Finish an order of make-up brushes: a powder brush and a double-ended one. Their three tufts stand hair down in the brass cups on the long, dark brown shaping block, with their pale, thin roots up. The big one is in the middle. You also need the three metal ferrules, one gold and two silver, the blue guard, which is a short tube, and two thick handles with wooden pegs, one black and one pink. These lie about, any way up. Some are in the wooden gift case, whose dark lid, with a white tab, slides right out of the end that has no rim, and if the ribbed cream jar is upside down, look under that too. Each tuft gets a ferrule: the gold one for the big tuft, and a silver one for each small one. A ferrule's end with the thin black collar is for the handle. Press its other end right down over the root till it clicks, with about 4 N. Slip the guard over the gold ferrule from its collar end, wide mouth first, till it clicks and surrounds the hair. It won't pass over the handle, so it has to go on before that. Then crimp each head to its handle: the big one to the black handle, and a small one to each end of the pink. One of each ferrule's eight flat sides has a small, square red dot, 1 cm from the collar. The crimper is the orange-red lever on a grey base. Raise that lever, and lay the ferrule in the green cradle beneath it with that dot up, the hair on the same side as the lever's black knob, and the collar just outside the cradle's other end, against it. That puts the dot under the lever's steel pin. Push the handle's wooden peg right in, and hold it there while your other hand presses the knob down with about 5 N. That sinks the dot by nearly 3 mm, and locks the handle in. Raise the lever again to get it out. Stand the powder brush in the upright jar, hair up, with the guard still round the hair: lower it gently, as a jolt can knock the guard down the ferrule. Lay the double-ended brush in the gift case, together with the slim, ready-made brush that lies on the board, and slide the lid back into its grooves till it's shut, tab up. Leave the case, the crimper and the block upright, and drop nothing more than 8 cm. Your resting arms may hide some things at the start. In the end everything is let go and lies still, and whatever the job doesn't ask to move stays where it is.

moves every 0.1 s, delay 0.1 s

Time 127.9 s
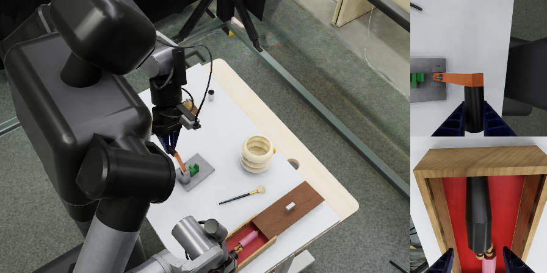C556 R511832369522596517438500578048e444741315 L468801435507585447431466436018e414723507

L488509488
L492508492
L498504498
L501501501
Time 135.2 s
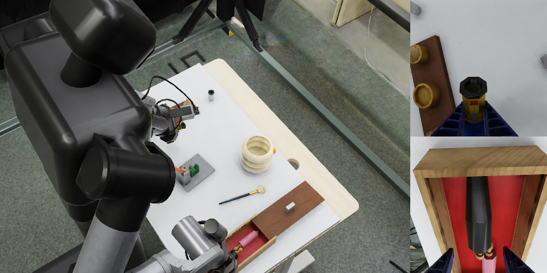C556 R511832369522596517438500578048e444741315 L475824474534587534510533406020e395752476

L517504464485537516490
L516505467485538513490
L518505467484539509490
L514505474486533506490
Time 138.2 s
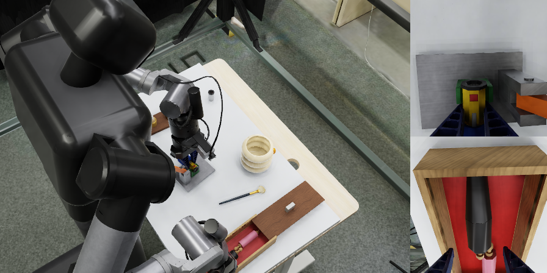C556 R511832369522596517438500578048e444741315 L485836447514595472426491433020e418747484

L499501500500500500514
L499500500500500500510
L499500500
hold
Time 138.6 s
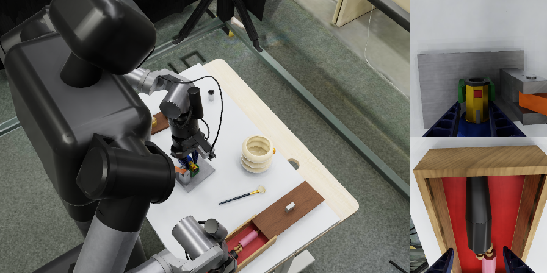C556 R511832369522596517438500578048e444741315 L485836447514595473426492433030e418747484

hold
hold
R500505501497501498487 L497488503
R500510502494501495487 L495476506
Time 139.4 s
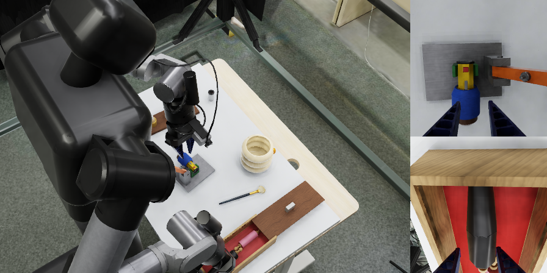C556 R512838370528596509440510579036e442745322 L480815446512594468428487432030e413742492

R502508500 L475447483490499502500
R501505501 L473449481489499503500
R501503501 L469467479487498503500
R500501501 L467483478487498503500e468503497
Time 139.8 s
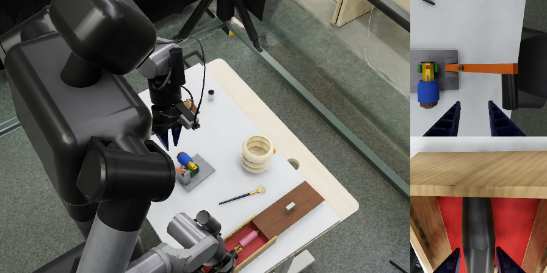C556 R513840370528596509439511579036e445745320 L468795438509587452430472435030e407739496

Re507498494 L479507483492498503500
Re509498492 L495524488
L500523490
L500515492
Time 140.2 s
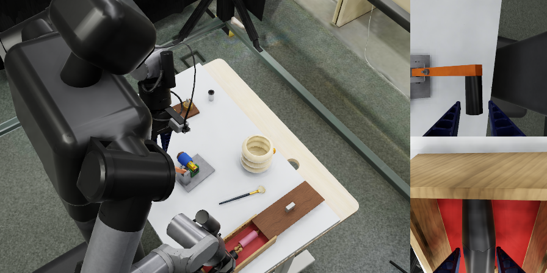C556 R513841370528596509439511579036e447745319 L463801432508584446432465436030e400742493

L501510495
L499507496
L499504498
hold
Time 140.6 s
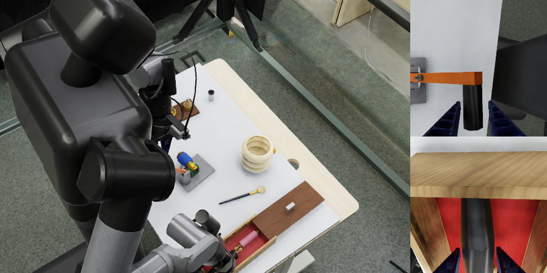C556 R513841370528596509439511579036e447745319 L463804430508584446432465436030e400743492

hold
hold
R500500500500500500465 L500501500501500500470
R500500500500500500465 L500500500500500500470
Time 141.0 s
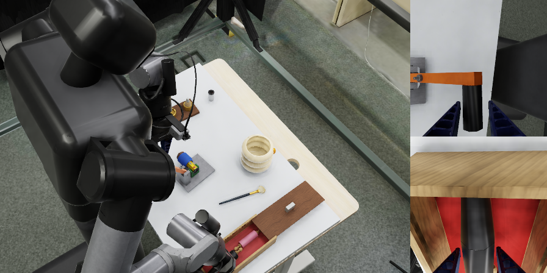C556 R513841370528596509439511579029e447745319 L464804430508584447432466435018e400743492

R500500500500500500472 L500499500500501500483
R500500500500500500472 L500499500500501500482
R500500500500500500472 L500499500500500500482
hold
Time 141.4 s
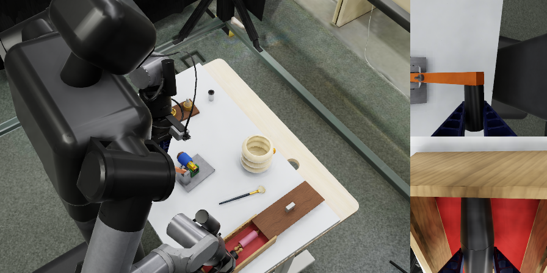C556 R513841370528596509439511579029e447745318 L464804430508584447432466436018e401743492

hold
R500490500 L505496504
R500481500 L510492509
R499472506500495500490 L519488518
R498467511499491500490 L525487524
R495477531497476500490 L529491527
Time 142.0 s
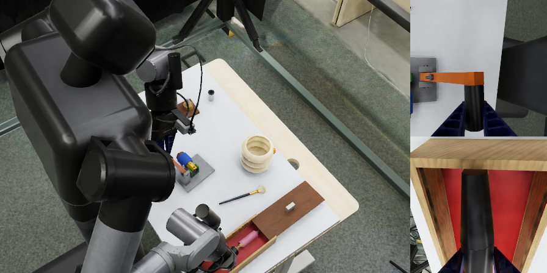C556 R513830372527596509434512574029e451744316 L470800437507584447432465436018e406741494

R491489547496462500490 L530496528
R491495555497458499490 L531501528
R491499554497458498490e542513517 L530505528
R491503553497457497490e539513524 L528511527
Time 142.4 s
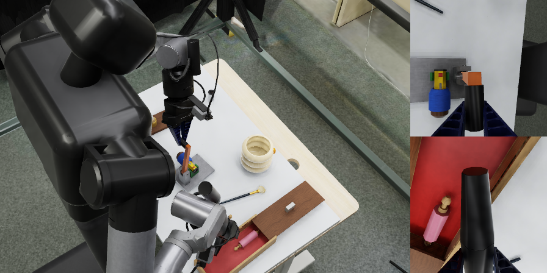C556 R509828393520596518404516523029e467746318 L481801447507584447431465436018e415739495

R490505553498458497490 L528516527
R490507552499458495490 L526521525503499497490
R491509552500458494490 L524525524506499494490
R490513551501460494490 L520529519508499492490
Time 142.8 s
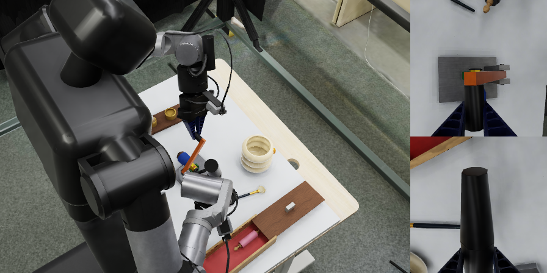C556 R505830415512595527410522462029e483750329 L492810457511586450430471435018e421739493

R491515551501461493490 L517532516509499491490
R489510534500478496490e509506532 L510530509507500493490
R490503519500495499490e493507517 L506526505505500495490
R490501508 L503519502504500496490
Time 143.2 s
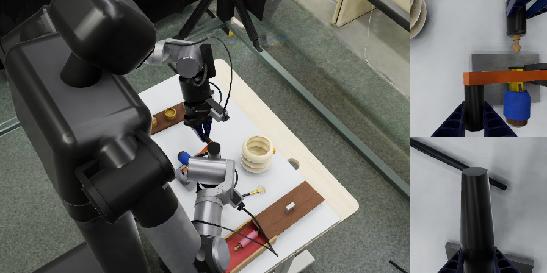C556 R501834430508595532430528434029e491752341 L497822462521589460428487432018e421741491

R493500505 L500513500502500497490
R496501502 L499506498
R497500501 L499502498
L499501498
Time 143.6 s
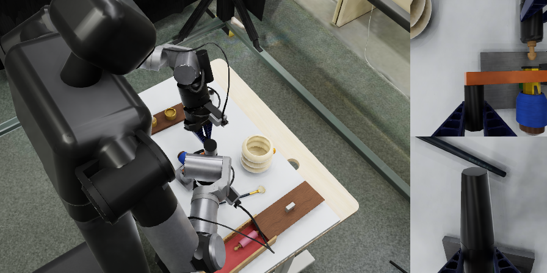C556 R500834431508595531430528434029e490753343 L498825463524589462427490432018e420742489

L499501498
L499501498
L499501498
L499500498
L499500498
L499500498
hold
R499501503
R497501505
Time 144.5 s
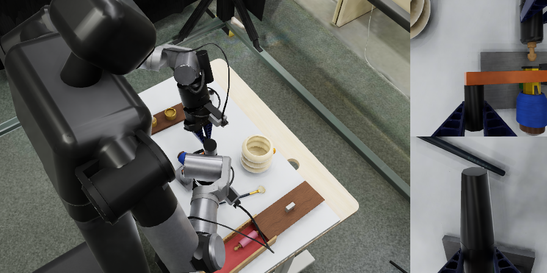C556 R499834432508595532430528434029e490753343 L498825462524589461427490432018e420743489

R498501505
R497501505
R497501505
R496500504
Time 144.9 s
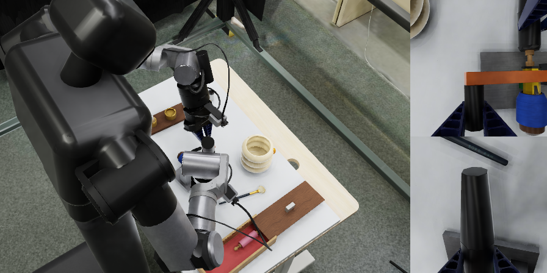C556 R498834434508595532430528435029e489753345 L498825462524589461427490432018e420743489

R497500504
R496500505
R496500505
R497500505
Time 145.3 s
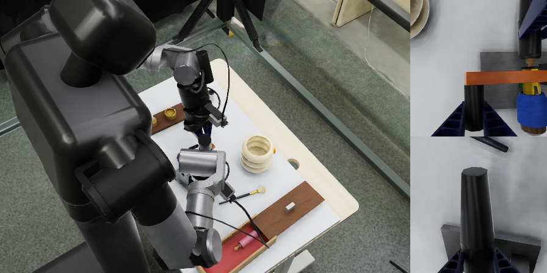C556 R496834436508595532430528435029e488754347 L497825462524589461427490432018e420743489

R496501505
R497501504
R497500504
R498500504
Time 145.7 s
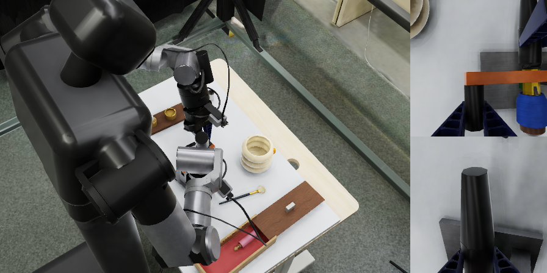C556 R494834438508595531430528435029e487754348 L497825462524589461427490432018e420743489

R498500503
R498500502
R500500500
hold
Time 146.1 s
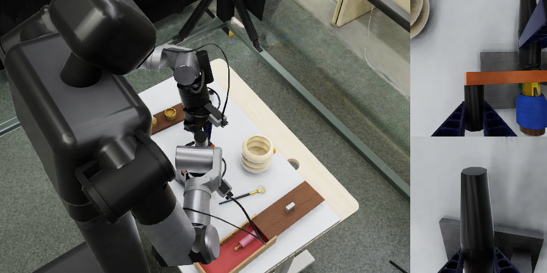C556 R494834438508595531430527434029e487755349 L497825462524589461427490432018e420743489

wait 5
L500502500
L501505500
L501506500
L501505500
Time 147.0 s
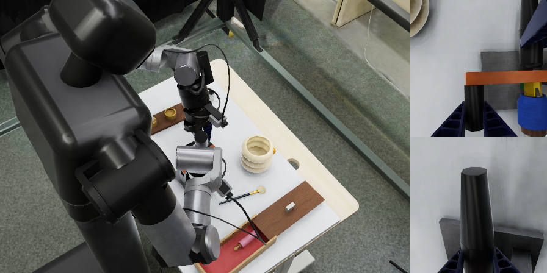C556 R494834438508595531430527434029e487755349 L497827462523589461427490432018e420743489

L502505500
L501506500
L501505500
L501504500e504496503
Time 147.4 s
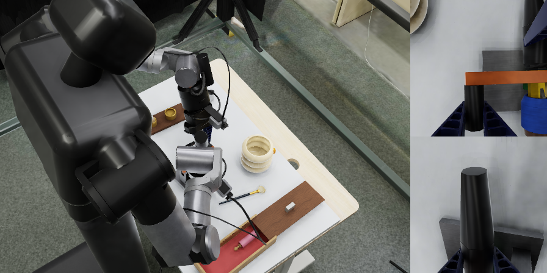C556 R494834438508595531430527434029e487755349 L498829462523589461427490432018e421743488

L501504500e505496503
L501504500
L501504500
L501504500
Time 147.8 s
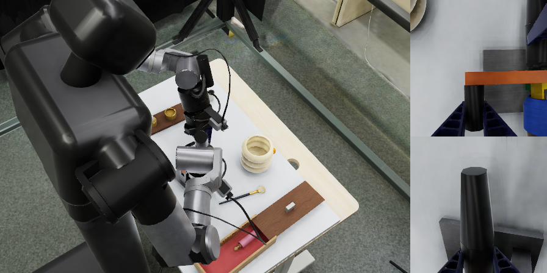C556 R494834438508595531430527434029e487755349 L498831462523589461427489432018e422743488

L501504500
L501503500
hold
hold
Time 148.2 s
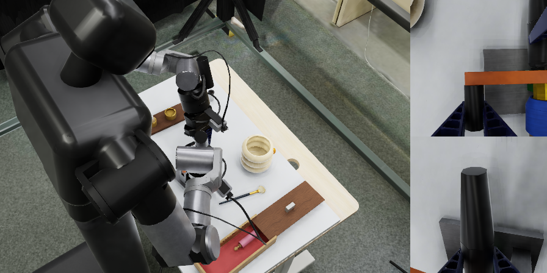C556 R494834438508595531430527434029e487755349 L498832462523589461427489432018e422743488

hold
hold
L501501500
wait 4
L501494500
R499500500 L501487500
L500477499499501501490
L500471498498501502490
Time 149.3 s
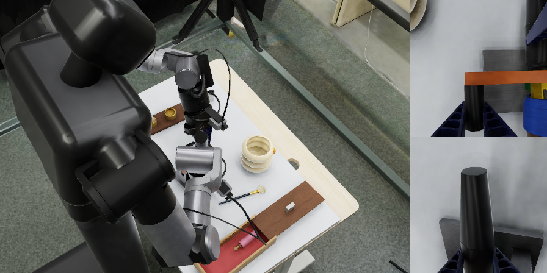C556 R494834438508595531430527434029e487755348 L497828462522589461428488432018e422741490

R501498500 L498466496495501505490
R501496499 L496463495493501507490
R501492499 L492463491492500508490
R501489499 L489464489492500508490
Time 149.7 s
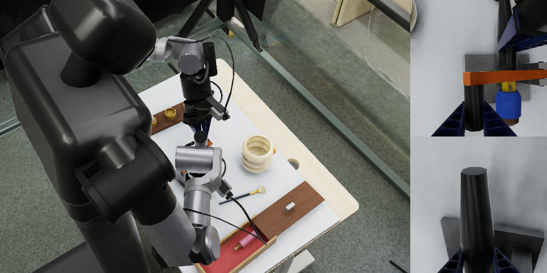C556 R494833438508595532430528434029e487754348 L493814458512587452429474434018e423738493

R502490498 L486469486495500505490
R503491497 L485475485497500502490
R506493493 L484480485
R509494491 L485484485
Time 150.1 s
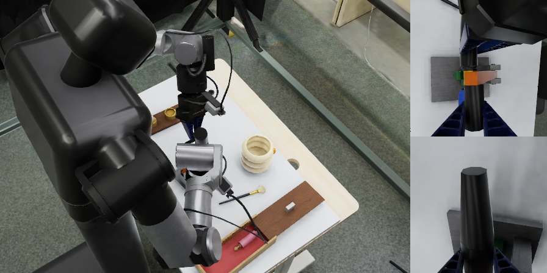C556 R495829437507594532430528434029e489753346 L486803451506584446431465437018e419736496

R519497480 L483488483
R526499473 L481490481
R532500468 L479493479
R531499468 L478497478
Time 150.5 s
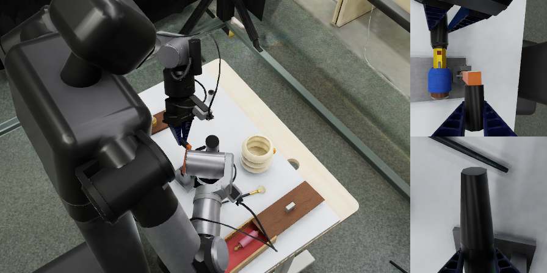C556 R504828427507594532430528434029e492750339 L477800443506584447431465437018e412738497

R525499474 L478502478
R518499481 L479506478
R508499492 L483508482
R503500496 L487509487
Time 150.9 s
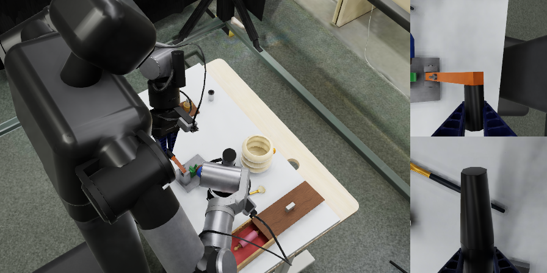C556 R511827420508595532430528434029e495747332 L466802433506584446431465437018e405740495

L494507493
L498505496
L501502500
L503500502
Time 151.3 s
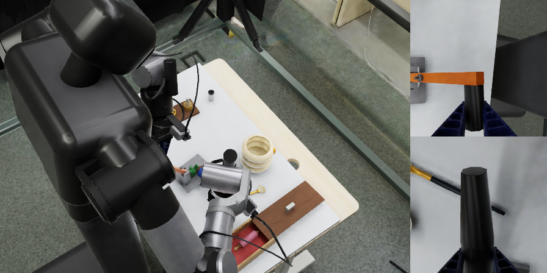C556 R511827420508594532430528434029e495747332 L463804430506584446431465437018e402741494

L504500503
L505500503
L505500503
L505499503
L504499503
L504500503e499502497
L505500503
L505499503
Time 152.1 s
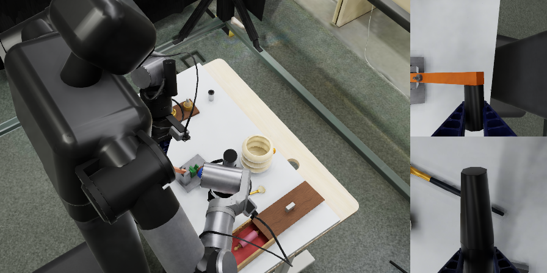C556 R511827419508595531430528434029e495747332 L463804430506584446431465437018e402742493

L505499503
L505499503
L505499503
L505499503
L504500503
L504500503
L504500503
L504500503
L504499503501499499520
L503499503501499499520
R500503496496490498490 L502491508500499499515
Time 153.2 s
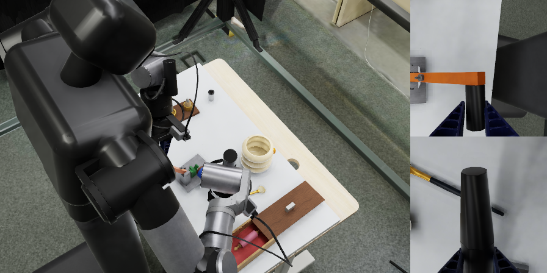C556 R511827419508595531430528434029e497746332 L464804431507584447431466436035e402741494

R500506492493481497490 L499482513
R501509487490470498490 L499483514
R500512483488462498490 L500487510
R503513482488459499490 L500494506
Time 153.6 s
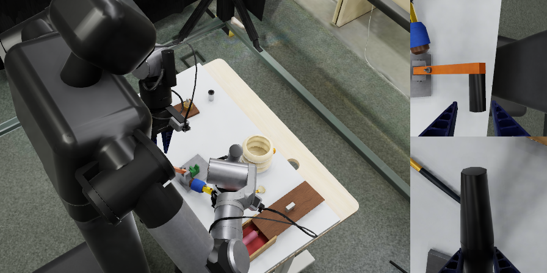C556 R510831414499598520465519408029e504743338 L464798435508584446431465436036e401739496

R501513481489457501490 L501498503
R502513480491457503490
R500513481491457505490e509497530
R501515483493461506490e503500530
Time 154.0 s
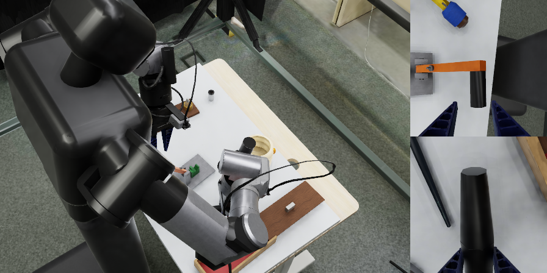C556 R509836406487599502530506405029e512739348 L464797435508584446431466436036e401739497

R500515485494465507490
R502512489496481503490
R502508498499496501490
R501506499
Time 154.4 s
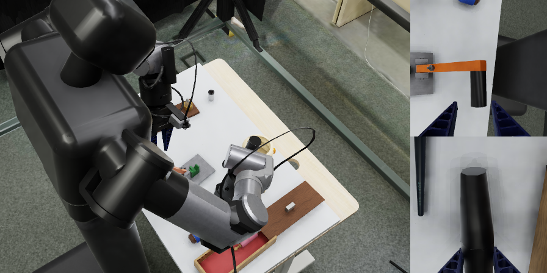C556 R509841402482598493557504418029e513739356 L464797435508584447431466436036e401739497

R500504500
hold
hold
hold
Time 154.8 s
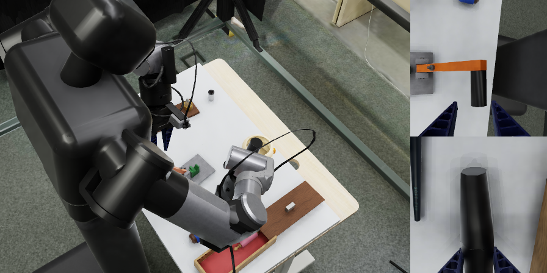C556 R509842403482598493557505418029e512740357 L464797435508584447431466436036e401739497

hold
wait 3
R500499500500500500514
R501499500500500499507
R499499499501500497505
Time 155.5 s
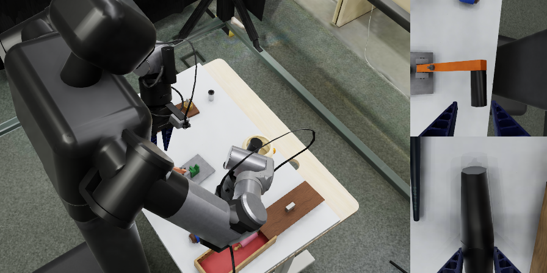C556 R509842403482598493557505418037e512740356 L464797435508584447431466436036e401739497

R498499497502500495500
R493498494503500492500
R491497493504499489500
R488498493504498489500
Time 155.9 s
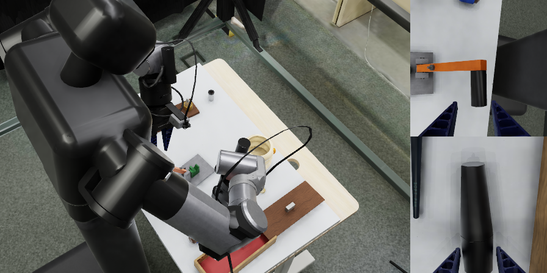C556 R508841401495600497557500418036e512740350 L464797435508584447431466436036e401739497

R488498493505499489500
R488499493505499488500
R487501492505499488500
R486502492504499489500
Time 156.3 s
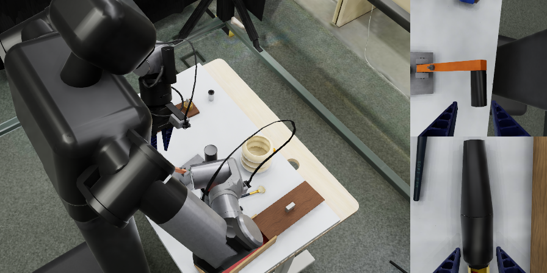C556 R504841400514599504557495418036e508742342 L464797435508584447431466436036e401739497

R488503490504500489500
R489503493504500491500
R489504494503499493500
R493503496502499495500
